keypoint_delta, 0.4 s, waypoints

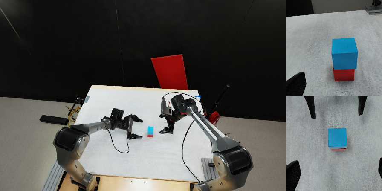R 125 732 413, -55 84 2, 6 1 100, 98. L 5 810 422, 93 36 -4, -5 1 -100, 99. Camera 880, 2 76 65, 100 -3 0

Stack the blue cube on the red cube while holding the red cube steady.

done
